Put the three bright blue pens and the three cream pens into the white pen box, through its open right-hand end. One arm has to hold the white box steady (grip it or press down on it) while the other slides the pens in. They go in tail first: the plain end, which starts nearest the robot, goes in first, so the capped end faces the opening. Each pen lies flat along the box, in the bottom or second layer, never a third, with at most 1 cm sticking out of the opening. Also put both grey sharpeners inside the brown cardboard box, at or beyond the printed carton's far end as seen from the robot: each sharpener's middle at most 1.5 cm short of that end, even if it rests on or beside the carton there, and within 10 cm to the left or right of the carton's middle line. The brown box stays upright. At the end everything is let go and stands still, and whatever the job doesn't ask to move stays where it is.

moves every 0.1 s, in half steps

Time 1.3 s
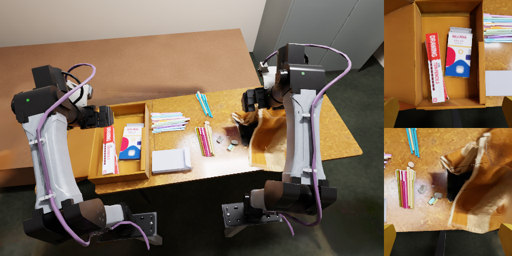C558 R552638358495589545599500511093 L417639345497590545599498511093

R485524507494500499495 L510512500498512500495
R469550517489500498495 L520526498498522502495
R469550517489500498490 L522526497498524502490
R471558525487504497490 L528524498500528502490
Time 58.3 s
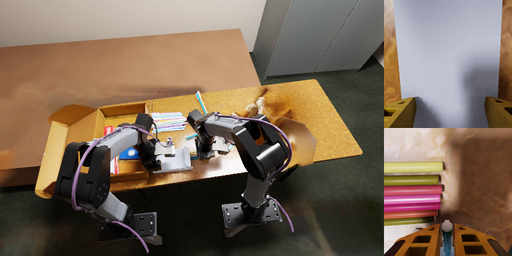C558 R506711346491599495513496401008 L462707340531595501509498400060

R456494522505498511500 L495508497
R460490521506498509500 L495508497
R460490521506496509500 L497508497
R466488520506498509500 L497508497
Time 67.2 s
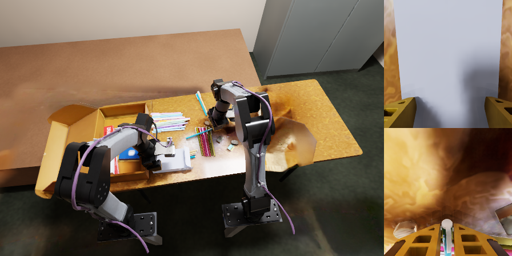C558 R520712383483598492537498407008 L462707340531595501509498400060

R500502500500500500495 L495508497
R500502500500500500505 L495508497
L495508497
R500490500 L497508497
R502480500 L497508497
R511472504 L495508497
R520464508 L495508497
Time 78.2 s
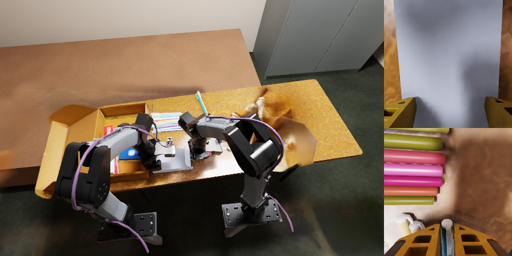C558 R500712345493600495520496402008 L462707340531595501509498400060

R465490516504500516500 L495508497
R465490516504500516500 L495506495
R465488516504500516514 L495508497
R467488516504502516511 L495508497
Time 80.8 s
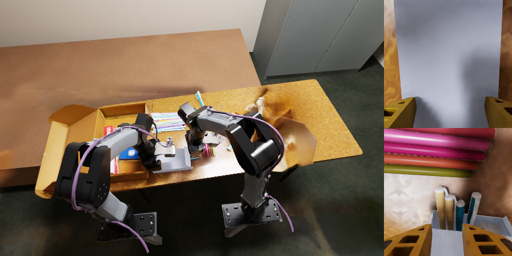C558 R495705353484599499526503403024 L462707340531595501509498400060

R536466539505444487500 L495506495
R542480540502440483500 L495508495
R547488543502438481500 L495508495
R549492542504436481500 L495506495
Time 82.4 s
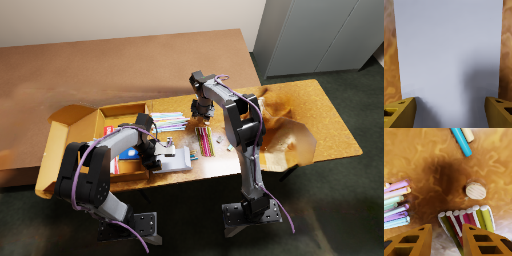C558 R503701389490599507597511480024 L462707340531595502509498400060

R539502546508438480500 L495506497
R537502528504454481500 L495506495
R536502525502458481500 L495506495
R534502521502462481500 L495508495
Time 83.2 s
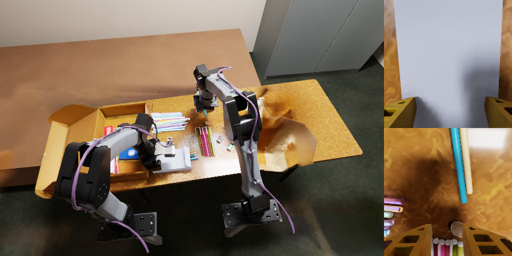C558 R506702399491599511598507516024 L462707340531595502509498400060

R526500515501478485500 L495508495
R528500514501478485500 L495506495
R529502512499480486500 L495506495
R528502506499484486500 L495506495
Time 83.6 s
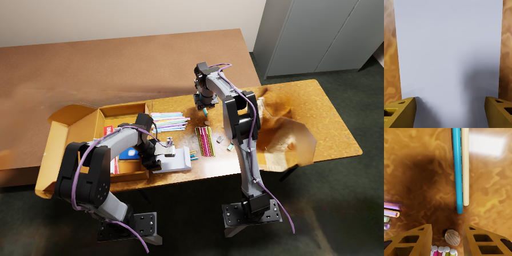C558 R507702403491599513597505525024 L462707340531595502509498400060

R526504498497490488500 L495506495
R523502493497494488500 L495506495
R523502493497496488500 L495506497
R523502493497496488500 L495506495
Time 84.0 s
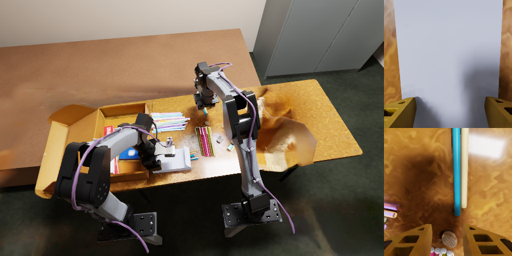C558 R507702403492599513596505528024 L462707340531595502509498400060

R523502493497498488500 L495508495
R519502494498498490500 L495508495
R515502495498500492500 L495506495
R509500496 L495506495
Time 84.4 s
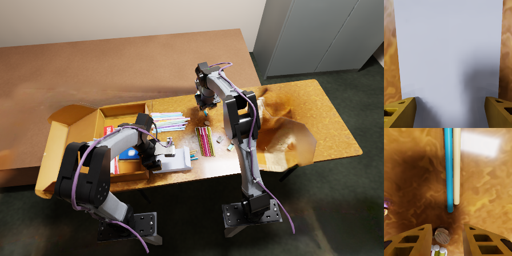C558 R510703402496599512596501529024 L462707340531595502509499400060

R503500497 L495508495
L495508495
L495506495
L495506495
L495508495
R496504511 L495506495
R497508521500498502500 L495506495
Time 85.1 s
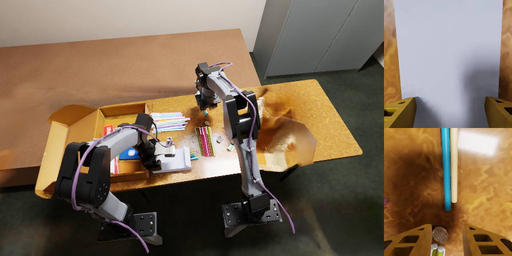C558 R510703403497599511596500529024 L462707340531595502509499400060

R497514531 L495506495
R498516535 L495508495
R499512523 L495508495
R498506511 L495506495
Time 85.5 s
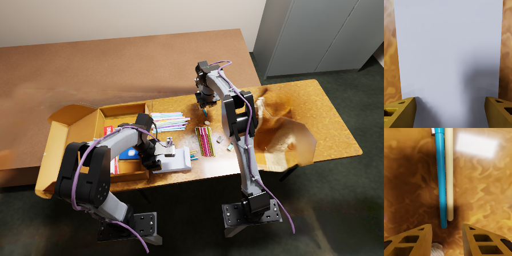C558 R510705407497599512596500529024 L462707340531595502509499400060

R498512502 L495506495
R497522503 L495508495
R497532503 L495506497
R497544503 L495506495
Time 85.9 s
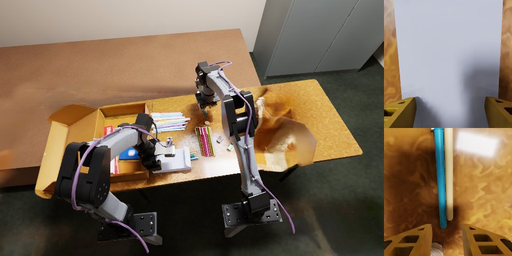C558 R510706407497599511596499529024 L462707340531595502509499400060

R496542501 L495506495
R495530505 L495506495
R494526510 L495506495
R494526510 L495506497
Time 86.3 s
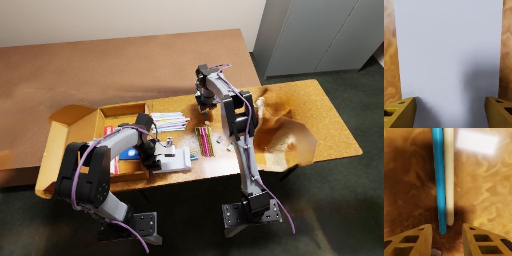C558 R510709406497599510596499529024 L462707340531595502509499400060

R495532507 L495506495
R497538505 L495506497
R497534505 L495506495
R495526505 L495508495
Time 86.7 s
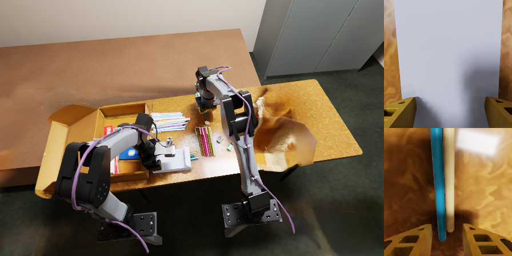C558 R511712406498599510596499529024 L462707340531595502509499400060

R495518507 L495506497
R495516507 L495508495
R495516505500498502495 L495506495
R497516505500498502495 L495506495
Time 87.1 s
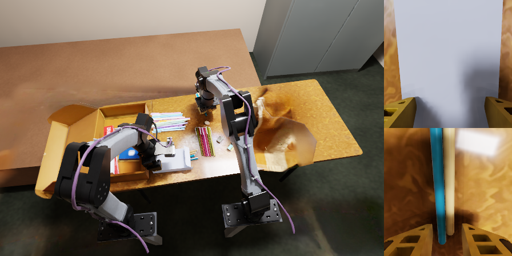C558 R510713407497599510596499530022 L462707340531595502509499400060

R497514503500498502490 L495506495
R497508503500498502490 L495508495
R497502503500500502491 L497508495
R496502501500500502492 L495506495
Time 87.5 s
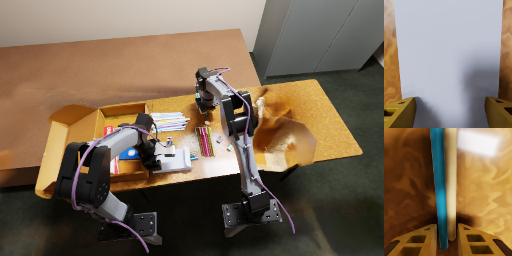C558 R510714407497599510595499530015 L462707340531595502509499400060

R496502501500500502495 L495506495
R498502500500500502495 L495506495
R498502500500500502505 L495508495
L495506497
R498490500 L495508495
R500478500 L495506495
R500460500 L495506495
R500444500 L495506495
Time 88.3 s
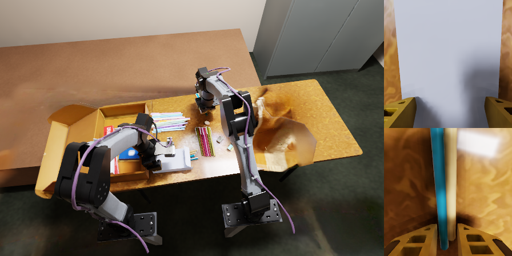C558 R510713407497599511595499530015 L462707340531595502509499400060

R498444502 L495506495
R498450500 L495506495
R500464492 L495506497
R502468489 L495506497
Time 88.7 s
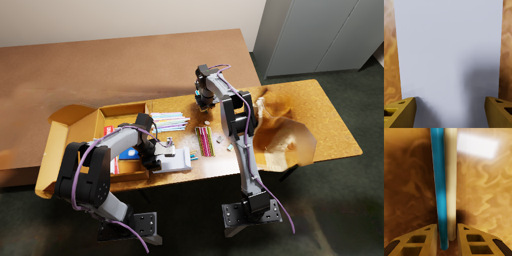C558 R510711408497599512595499530015 L462707340531595502509499400060

R500468492 L495508495
R501468494 L495508495
R499470496 L495506495
R500476498 L495506495
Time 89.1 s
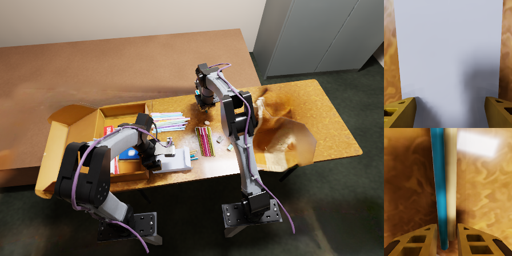C558 R510709408497599511595500530015 L462707340531595502509499400060

R500482498 L495506495
R500486498 L495508495
R498486502 L495506497
R499486504 L495508495
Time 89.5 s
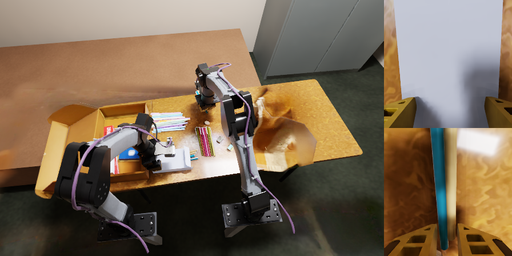C558 R510709407497600509595500530015 L462707340531595502509499400060

R499486504 L495506495
R499486504 L495506495
R499488504 L495506495
R499492504 L495508495
R498496502 L495508495
